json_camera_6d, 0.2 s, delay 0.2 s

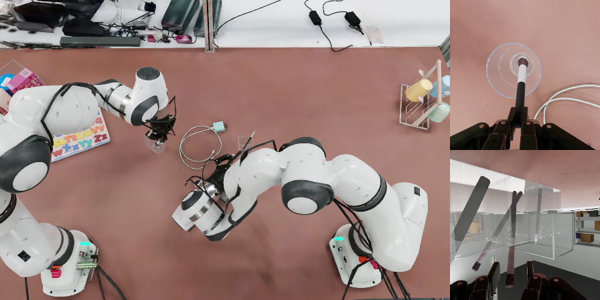R 70 27 1209, 66 -65 39, -75 -60 27, 39. L -242 -47 1223, -4 52 85, 68 -61 40, 11. Camera 1220, 1 -43 -90
{"right": {"position": [0.070, 0.027, 1.209], "rotation": [-0.054, 0.469, 0.881, -0.752, -0.600, 0.274], "gripper": 0.039}, "left": {"position": [-0.242, -0.047, 1.223], "rotation": [-0.730, -0.596, 0.334, 0.682, -0.609, 0.405], "gripper": 0.011}}

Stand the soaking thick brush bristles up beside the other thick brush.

{"right": {"position": [0.059, 0.035, 1.197], "rotation": [-0.052, 0.471, 0.881, -0.750, -0.601, 0.277], "gripper": 0.040}, "left": {"position": [-0.236, -0.054, 1.199], "rotation": [-0.730, -0.598, 0.331, 0.682, -0.606, 0.410], "gripper": 0.000}}
